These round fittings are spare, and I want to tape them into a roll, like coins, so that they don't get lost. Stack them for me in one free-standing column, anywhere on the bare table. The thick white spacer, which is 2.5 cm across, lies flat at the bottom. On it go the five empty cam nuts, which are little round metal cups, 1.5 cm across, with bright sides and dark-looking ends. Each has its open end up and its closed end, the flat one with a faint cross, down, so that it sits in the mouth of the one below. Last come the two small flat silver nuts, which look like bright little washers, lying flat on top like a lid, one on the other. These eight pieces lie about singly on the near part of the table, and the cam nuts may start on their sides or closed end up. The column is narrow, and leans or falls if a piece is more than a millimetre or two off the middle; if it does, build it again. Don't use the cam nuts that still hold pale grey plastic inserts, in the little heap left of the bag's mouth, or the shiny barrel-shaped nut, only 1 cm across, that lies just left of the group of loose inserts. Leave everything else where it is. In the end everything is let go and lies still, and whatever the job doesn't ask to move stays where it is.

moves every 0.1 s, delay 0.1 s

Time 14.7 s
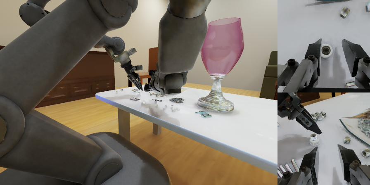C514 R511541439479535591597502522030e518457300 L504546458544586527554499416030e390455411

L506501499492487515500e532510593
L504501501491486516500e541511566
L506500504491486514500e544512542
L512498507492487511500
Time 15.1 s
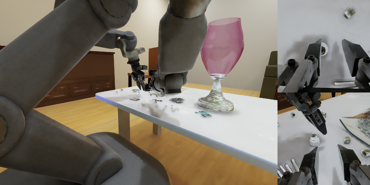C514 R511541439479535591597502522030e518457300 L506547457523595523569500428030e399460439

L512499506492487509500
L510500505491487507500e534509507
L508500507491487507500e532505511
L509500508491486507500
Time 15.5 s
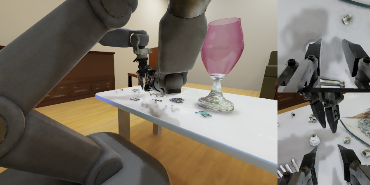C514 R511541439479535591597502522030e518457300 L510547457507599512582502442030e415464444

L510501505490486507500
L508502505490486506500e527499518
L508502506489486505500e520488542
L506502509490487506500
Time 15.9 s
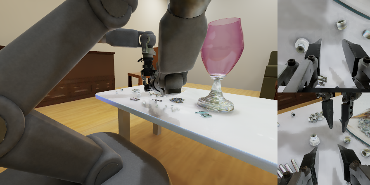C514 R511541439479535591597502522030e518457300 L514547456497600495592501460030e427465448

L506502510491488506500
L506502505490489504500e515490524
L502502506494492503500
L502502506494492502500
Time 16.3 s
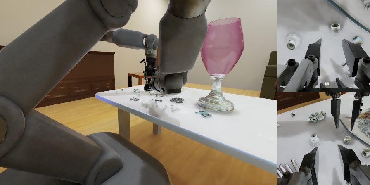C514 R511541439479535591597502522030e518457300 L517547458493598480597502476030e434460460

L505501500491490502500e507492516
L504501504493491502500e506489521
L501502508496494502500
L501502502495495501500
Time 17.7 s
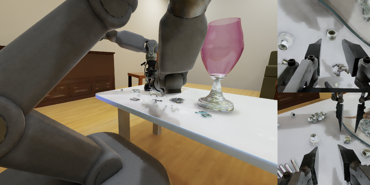C514 R511541439479535591597502522030e518457300 L519550458493594466599503490030e438456468

L499508503501502500500
L499508500
L499507499
L500506498e504491512
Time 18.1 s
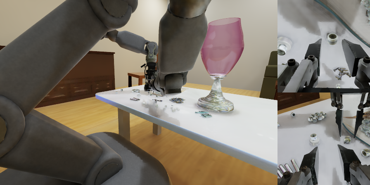C514 R511541439479535591597502522030e518457300 L519553458493594466599503488030e439453472

L500507498e505490514
L498506502
L499503501500501500495
L500501500500501500495
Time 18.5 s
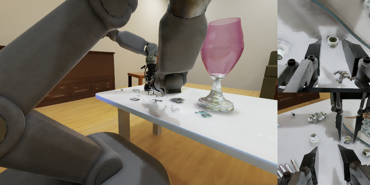C514 R511541439479535591597502522030e518457300 L519556457493594466599503488029e440451475

L501500500500500500494
L502499500500500500494
L501499500500500500494
L502499500500500500494
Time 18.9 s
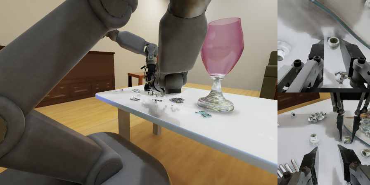C514 R511541439479535591597502522030e518457300 L519556457493594466599503487022e440451475

L501500499500500500494
L500500499500500500494
L500500500500500500494
L500500500500500500495
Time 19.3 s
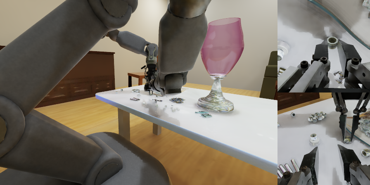C514 R511541439479535591597502522030e518457300 L519556457493594466599503488015e440451475

L500500500500500500495
L500500500500500500495
L500500500500500500495
L500500500500500500507
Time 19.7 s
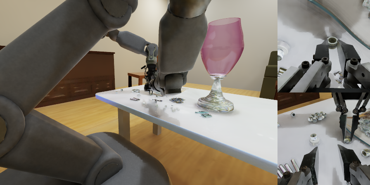C514 R511541439479535591597502522030e518457300 L519556457493594466599503488014e440451475

hold
hold
hold
L499491500501501500500
L498482500503501500500
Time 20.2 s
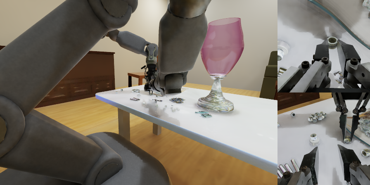C514 R511541439479535591597502522030e518457300 L519555457492594466599503487014e440451475

L496485499509505498500
L493491497514510497500e486491511
L490495491515512496500e486491511
L490495494516512495500
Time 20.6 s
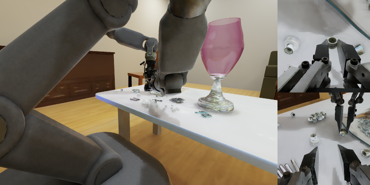C514 R511541439479535591597502522030e518457300 L516551458493598482598504480014e435449478

L490494493515511495500
L489495490514511495500
L489495491514511494500
L488496491514511494500e488494505
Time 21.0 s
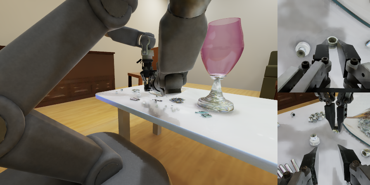C514 R511541439479535591597502522030e518457300 L513549458499600506594503466014e429447479

L488497491514511493500e488494504
L489497492514512493500
L488497492514511493500
L487498491513510492500
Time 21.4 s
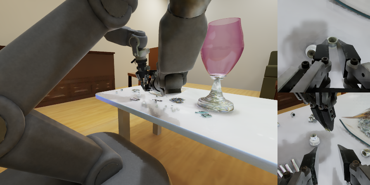C514 R511541439479535591597502522030e518457300 L509547458513595528588502452014e424445480

L485500491512510492500
L485501491512511492500
L486501492512511491500
L485502492512510490500
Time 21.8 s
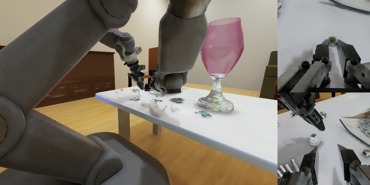C514 R511541439479535591597502522030e518457300 L505546457531585543580501440014e417445479

L484503493512510490500e477502488
L483505494511510491500e476502487
L482506495511510490500
L484505496511510489500
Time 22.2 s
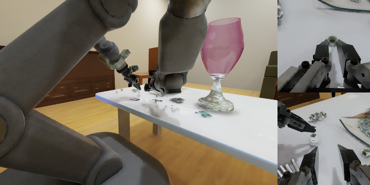C514 R511541439479535591597502522030e518457300 L502545455552569551570499429014e409446475

L482507496510510490500
L484506498509509490500
L488506500507506494500e484503486
L490506500505505495500e484503485
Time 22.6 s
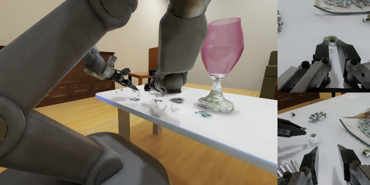C514 R511541439479535591597502522030e518457300 L497546453569552550560499420014e404446472

L492502501505504493500
L489503501506505493500
L493504500504504496500
L493504499504503496500e490503487
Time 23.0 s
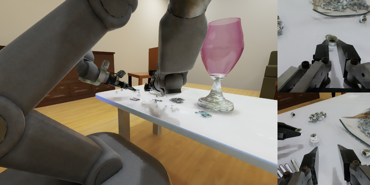C514 R511541439479535591597502522030e518457300 L494546453577541549554499416014e400447467

L496501498504504494500e488504484
L493504501502502498500
L497502503
hold
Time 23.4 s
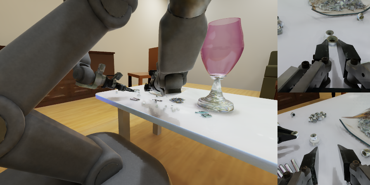C514 R511541439479535591597502522030e518457300 L493547453581535547550499413014e397448464

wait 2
L508500505
L514501508
L514500508
L511500506e496502494
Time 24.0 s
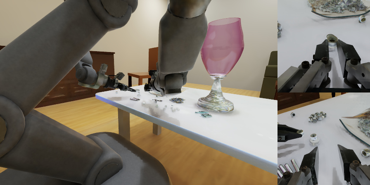C514 R511541439479535591597502522030e518457300 L496547454581535546550499413014e398448464

L509501506e493501492
L507501507
L506501505
L506501503
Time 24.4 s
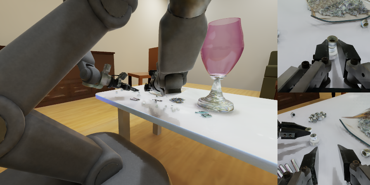C514 R511541439479535591597502522030e518457300 L500547456581535546550499413014e397449463

L505500503e495501493
L503501502e493501491
L499502501
L499503500
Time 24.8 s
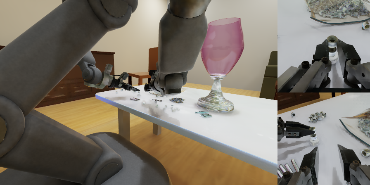C514 R511541439479535591597502522030e518457300 L501547458581535547550499413014e396449461

L500503499
L500503499e495502491
L500503499e493502489
L498503501
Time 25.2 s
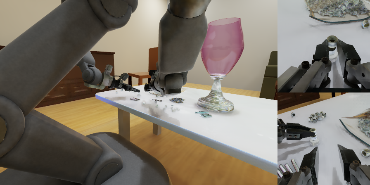C514 R511541439479535591597502522030e518457300 L501548457582535546550499413014e395450459

hold
hold
hold
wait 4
L500500500500500500516
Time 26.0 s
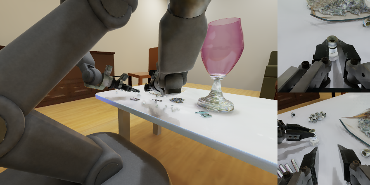C514 R511541439479535591597502522030e518457300 L501549457581535547550499413014e395450458

L500500500500500500516
L500500500500500500512
hold
hold
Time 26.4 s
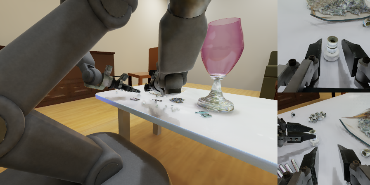C514 R511541439479535591597502522030e518457300 L501549457581535547550499413029e394450458

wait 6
L496492498
L492484495
L488485500497504506500
L488488506494508511500e477465526
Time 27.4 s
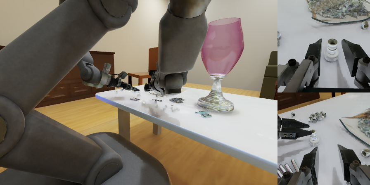C514 R511541439479535591597502522030e518457300 L498546456581537545549500413029e392447460

L491488514494510512500e479461529
L495490514493510512500
L495492514494510512500
L495491516496510512500
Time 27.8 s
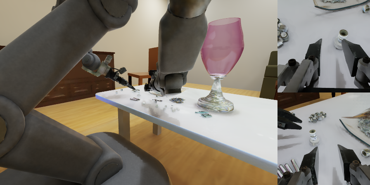C514 R511541439479535591597502522030e518457300 L493545461577557529535500406029e385432472

L494492515496511513500
L495492515497511514500
L496493516498510514500
L496493515498510513500
